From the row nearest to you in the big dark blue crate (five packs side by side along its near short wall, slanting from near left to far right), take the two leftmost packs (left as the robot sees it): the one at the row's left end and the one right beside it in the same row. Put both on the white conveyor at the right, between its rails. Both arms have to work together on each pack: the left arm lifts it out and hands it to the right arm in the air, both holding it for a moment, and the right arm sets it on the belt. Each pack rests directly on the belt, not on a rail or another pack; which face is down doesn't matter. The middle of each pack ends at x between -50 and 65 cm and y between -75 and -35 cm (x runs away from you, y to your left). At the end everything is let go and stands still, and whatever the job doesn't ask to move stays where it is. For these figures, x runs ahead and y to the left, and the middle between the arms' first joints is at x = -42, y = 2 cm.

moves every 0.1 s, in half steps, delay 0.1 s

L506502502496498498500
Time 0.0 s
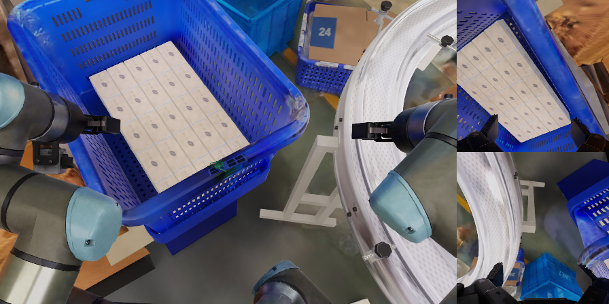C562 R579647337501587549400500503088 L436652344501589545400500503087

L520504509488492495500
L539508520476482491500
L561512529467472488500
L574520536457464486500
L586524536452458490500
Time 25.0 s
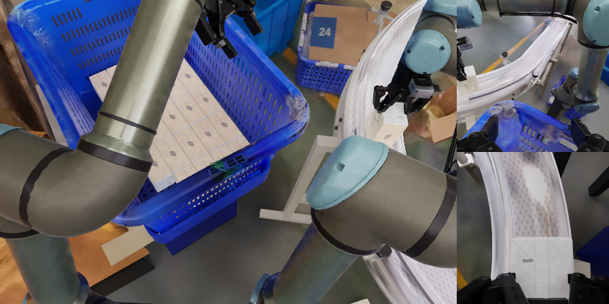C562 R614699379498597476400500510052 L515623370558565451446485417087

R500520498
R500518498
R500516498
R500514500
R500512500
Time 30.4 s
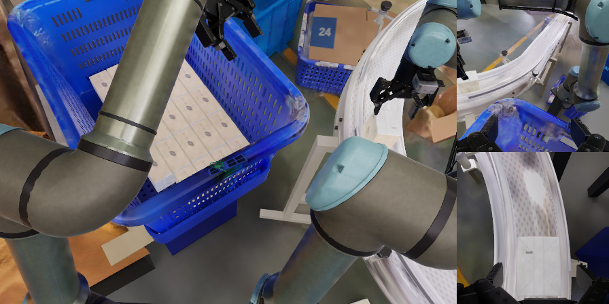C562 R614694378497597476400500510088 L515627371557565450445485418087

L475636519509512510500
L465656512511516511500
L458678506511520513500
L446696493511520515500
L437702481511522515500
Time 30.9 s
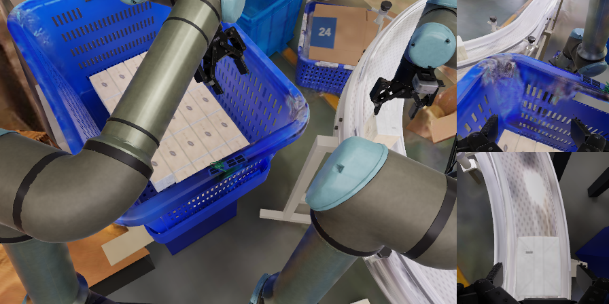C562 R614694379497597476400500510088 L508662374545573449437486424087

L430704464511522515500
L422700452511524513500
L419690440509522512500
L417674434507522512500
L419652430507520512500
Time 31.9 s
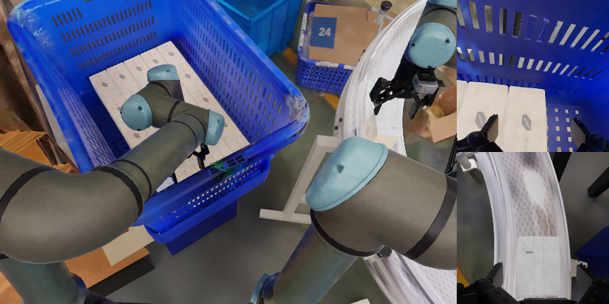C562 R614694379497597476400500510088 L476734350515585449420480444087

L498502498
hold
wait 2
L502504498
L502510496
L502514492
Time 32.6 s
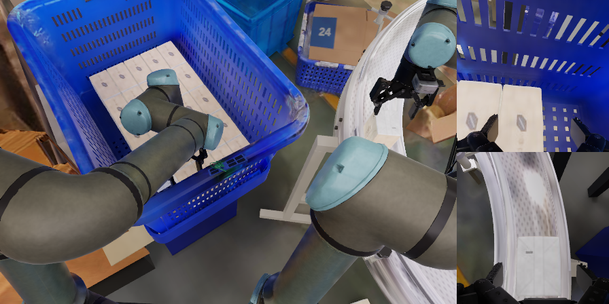C562 R614694379497597476400500510088 L475736349514585449419480445087

L502512494
L502512494
L502512496
L502514496
L502512498
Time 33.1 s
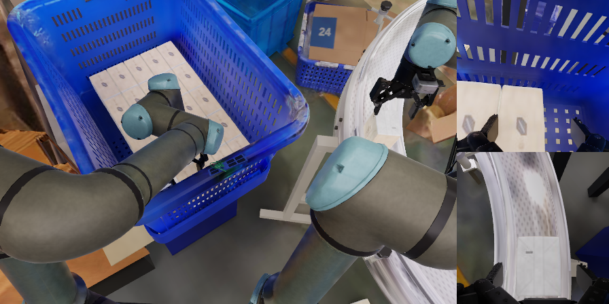C562 R614694379497597476400500510088 L476738348514585450419480445087

L502512498
L502510498
L500510496
L500508498
L500508498
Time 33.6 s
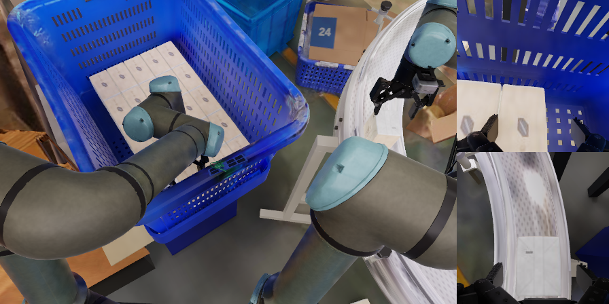C562 R614694379497597476400500510088 L476740347514585450419480445087

L502508498
L500508498
L500508498
L500508498
L498506498500500500489
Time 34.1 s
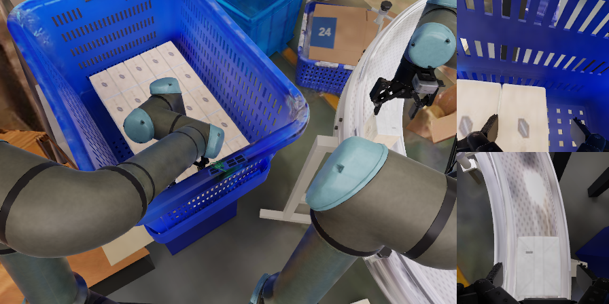C562 R614694379497597476400500510088 L476741347514585450419480445087

L496504498500500500489
L494502498500500500489
L494500500
L492498500
L494498500
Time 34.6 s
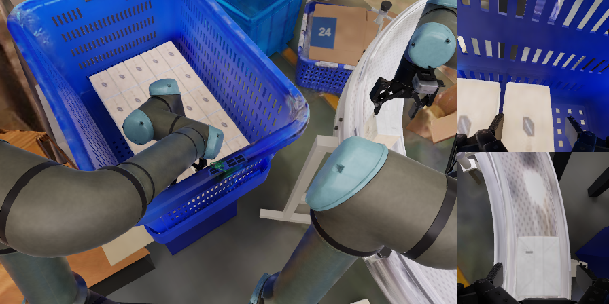C562 R614694379497597476400500510088 L475742347514585449419480445076

hold
hold
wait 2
L496506498
L494512498
L494518498
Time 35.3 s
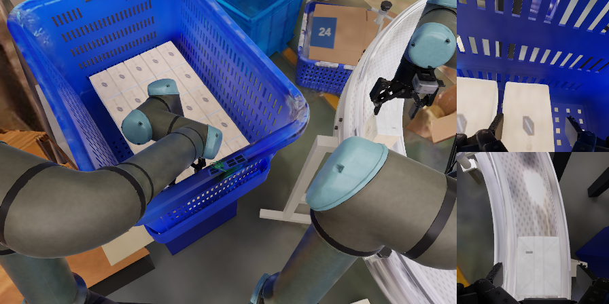C562 R614694379497597476400500510088 L474742347514585450419481445076

L496520500
L496522500
L498522500
L498514498500500500460
L500506498500500500460
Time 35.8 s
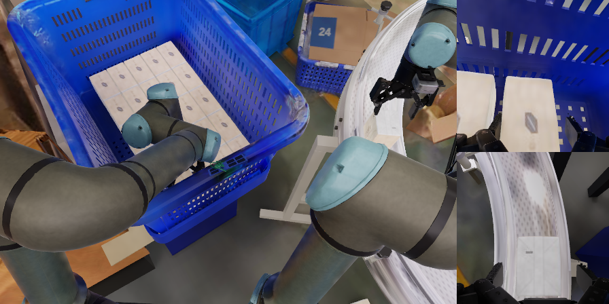C562 R614694379497597476400500510088 L474746347514585450419481445075

L500502500500500500460
L500500500500500500475
L500500500500500500480
L500498500500500500480
L500498500500500500480
hold
L500498502
L500496502
L502490500
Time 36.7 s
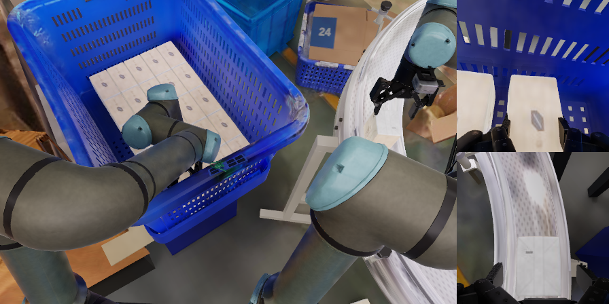C562 R614694379497597476400500510088 L474746347514585450419480445055

L502486500
L502478500
L502474500
L504468498
L504468498
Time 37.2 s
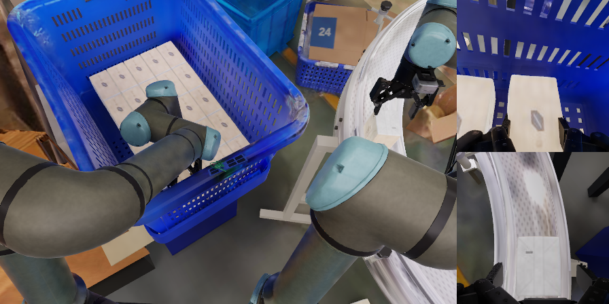C562 R614694379497597476400500510088 L474741346514585450419480445055

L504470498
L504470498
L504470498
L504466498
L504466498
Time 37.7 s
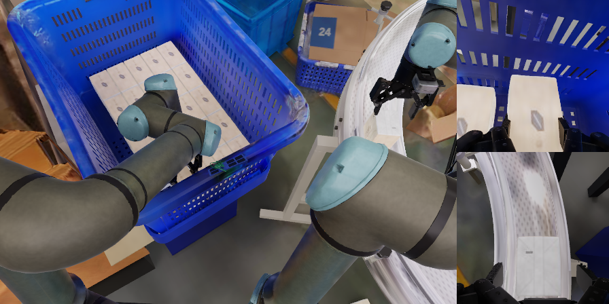C562 R614694379497597476400500510088 L474735346514585450419481445053

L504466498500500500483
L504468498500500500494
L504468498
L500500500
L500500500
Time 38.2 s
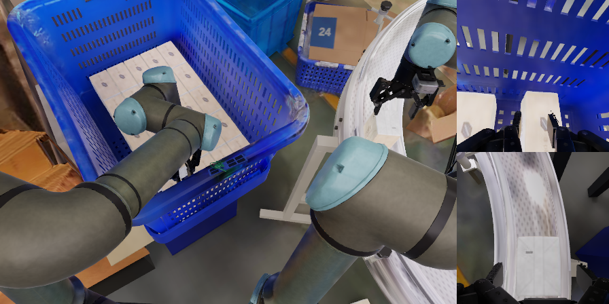C562 R614694379497597476400500510088 L475728345514585450419481445035

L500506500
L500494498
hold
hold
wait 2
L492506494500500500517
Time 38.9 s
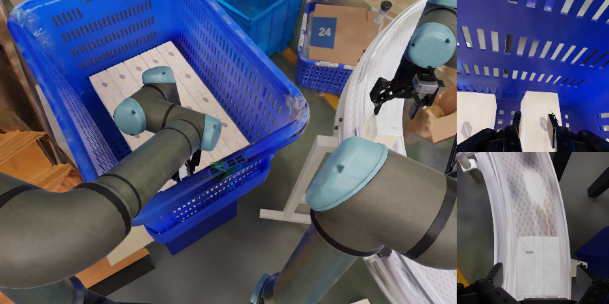C562 R614694379497597476400500510088 L475728345514585450419481445035

L483512489500500500517
L483514489500500500516
L482514491500500500521
L481514489500500500517
L483512489500500500517
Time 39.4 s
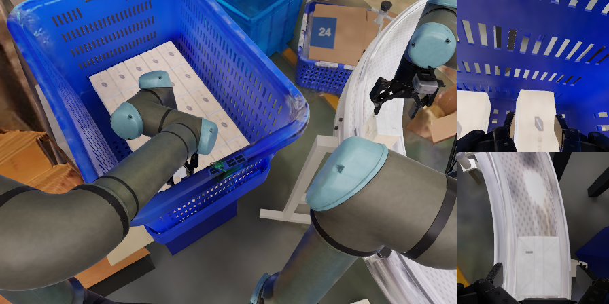C562 R614694379497597476400500510088 L472731343514585450419480445056

L487516487500500500517
L491522486500500500510
L493518490500500500510
L498518492
L504522492
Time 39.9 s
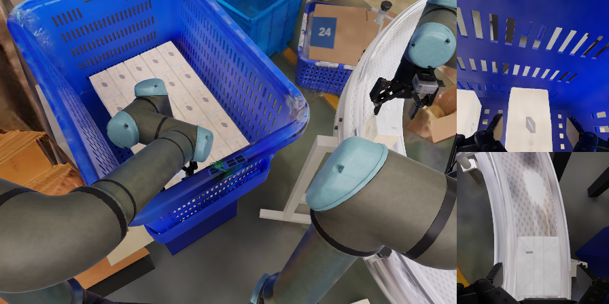C562 R614694379497597476400500510088 L469734341514585450419481445078

L502528490
L502526494
L498524498
L498524500
L498524500
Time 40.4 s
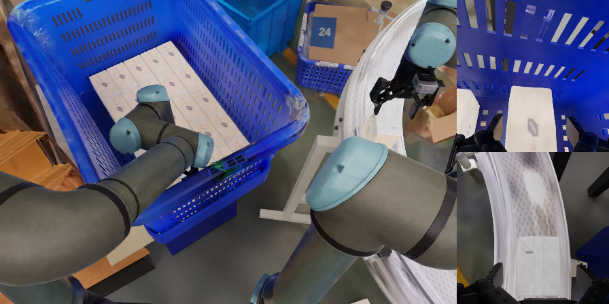C562 R614694379497597476400500510088 L470740340514585450419481445078

L498524500
L498524500
L498524500
L498524500
L496526500
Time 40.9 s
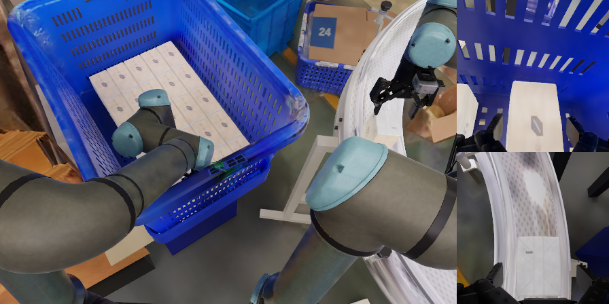C562 R614694379497597476400500510088 L470744340514585450419481445078

L496516500498500500460
L498508500498500500460
L500500498500500500460
L500500500500500500473
L500500498500500500480
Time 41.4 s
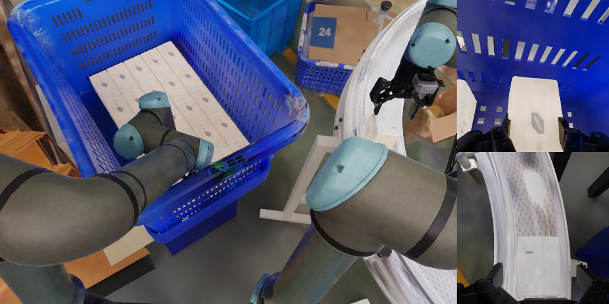C562 R614694379497597476400500510088 L469746340514585450419481445055

L500500500500500500480
L500500500500500500480
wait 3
L500492500
L500486500
L500476500
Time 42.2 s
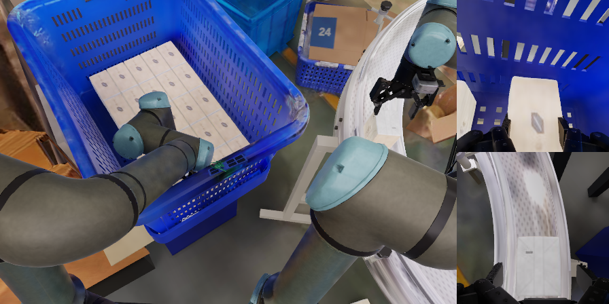C562 R614694379497597476400500510088 L469745340514585449419480445054

L500472502
L500468502
L502466502
L500470502
L502468502
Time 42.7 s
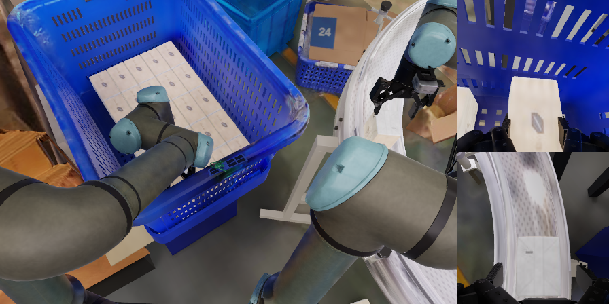C562 R614694379497597476400500510088 L469739340514585449419480445054

L502468502
L502464502
L500478502
L500478500
L500474500
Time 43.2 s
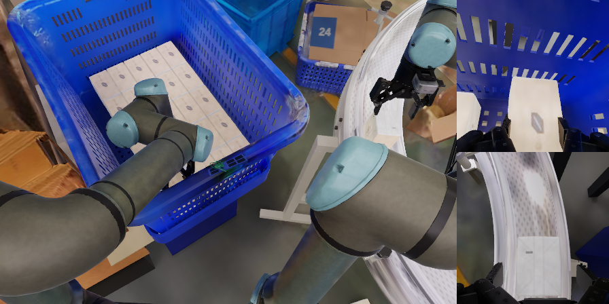C562 R614694379497597476400500510088 L469733340514585449419480445054

L502464502
L502476502
L502478502
L502474500
L502466502
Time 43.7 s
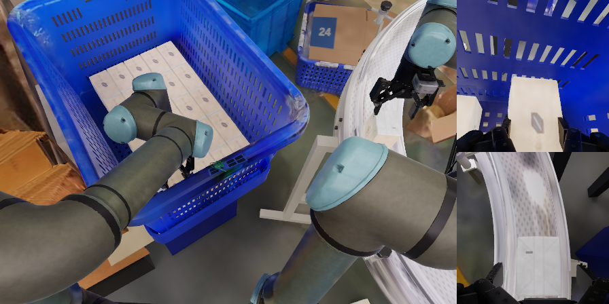C562 R614694379497597476400500510088 L469727340514585449419480445054

L502476500
L500490500
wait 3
L506492506
L521474519498494498490
L546444540498488494490
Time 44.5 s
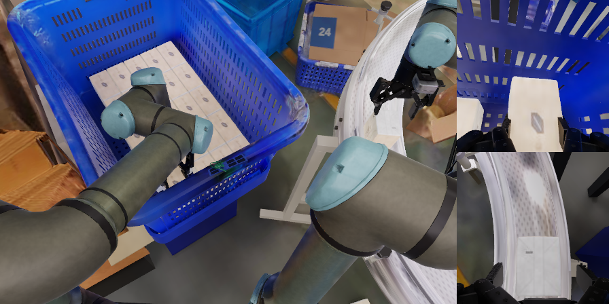C562 R614694379497597476400500510088 L471722341514585450419481444054

L567414557496484492490
L585386570495480490490
L596364575493478488490
L604344573491474486490
L605328569491474484490
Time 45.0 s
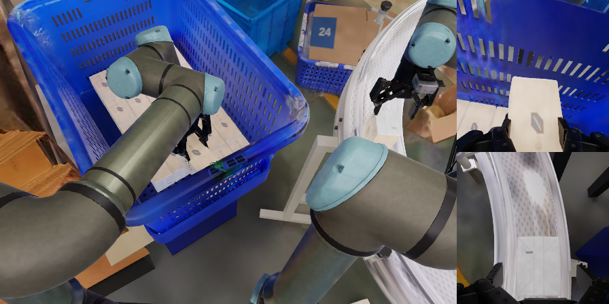C562 R614694379497597476400500510088 L487699355528582450427484434054

L603316561489474483490
L598314549489476483490
L588318536487478483490
L577330524487480485490
L563350515487482487490
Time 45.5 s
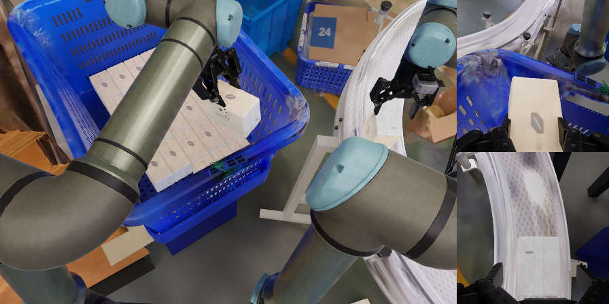C562 R614694379497597476400500510088 L511653367550571450440487421054

L552374507489484489490
L538404502492488492490
L524442499494494494490
L510476501
L502496502
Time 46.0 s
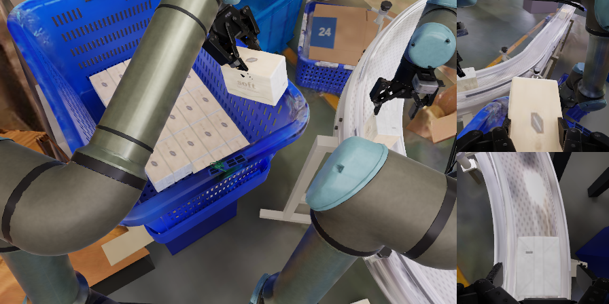C562 R614694379497597476400500510088 L519633367558565450446486417054

hold
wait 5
R496498500502500502500
R482492497504496508500
R460480490509488516500
R437470485513480525500
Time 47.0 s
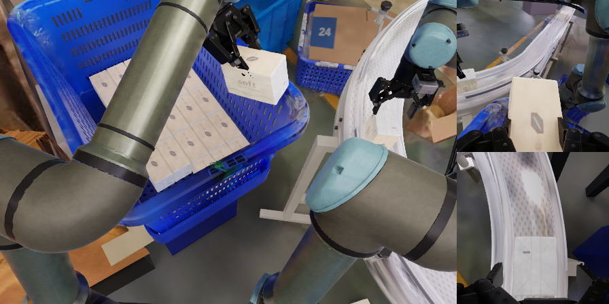C562 R612693378495597477400497508088 L519633368558564450446485417054

R417460480518474531500
R401450479524470535500
R387440476532466540500
R377430476538462542500
R369422473544460542500
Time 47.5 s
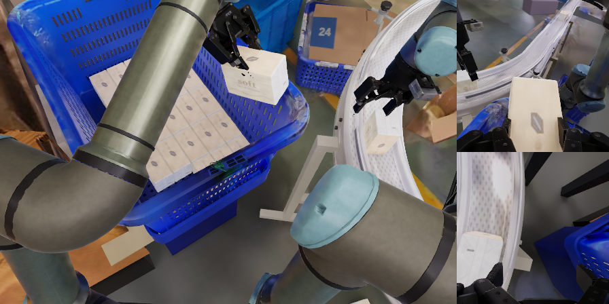C562 R588680373469595494407469479088 L519633368558564450446485417054

R365414473550460541500
R365410473554462539500
R369406475558462535500
R375402476561464531500
R383402476563468527500
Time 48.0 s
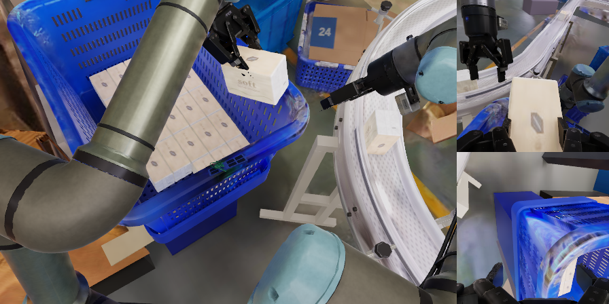C562 R561662368443581516429462441088 L519633368558564450446485417054

R395406477563474523500
R407414477561480519500
R421422480555484517500
R435432483547486512500
R451444486540490510500
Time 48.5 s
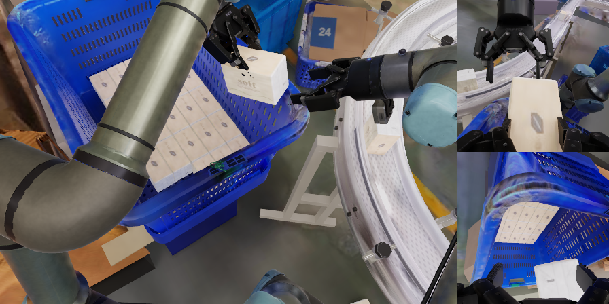C562 R537640363426555538448489415088 L519633368558564450446485417054

R465458488530494505500
R480474491520496503500
R492490496508498500500
hold
hold
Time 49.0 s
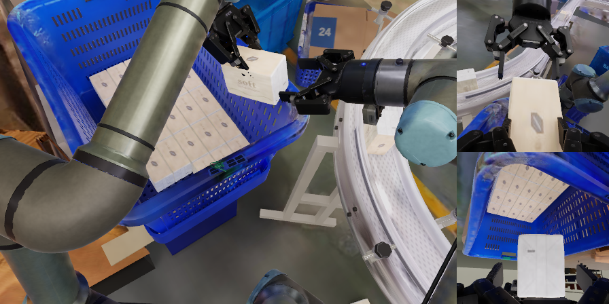C562 R532634361423547543451500413088 L519633368558564450446485417054

hold
hold
R490504503
R482508507498502502500
R476510509
R480508509
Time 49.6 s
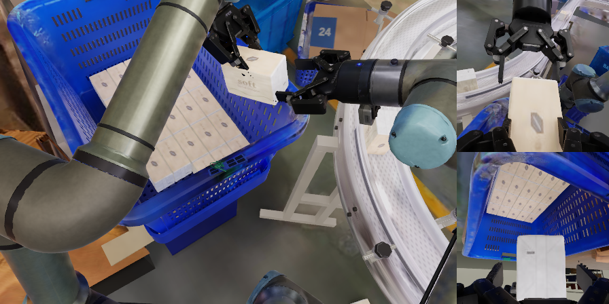C562 R530635362423547543450499413088 L519633368558564450446485417054

R484506507
R486506507
R488508505
R488508507
R488508505
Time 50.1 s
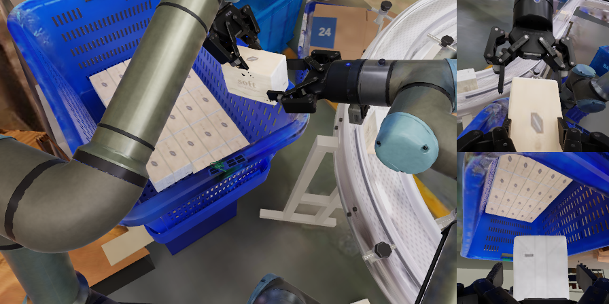C562 R527637364423547544450499413088 L519633368558564450446485417054

R490506507
R490506505
R492504506
R492506504
R494504504
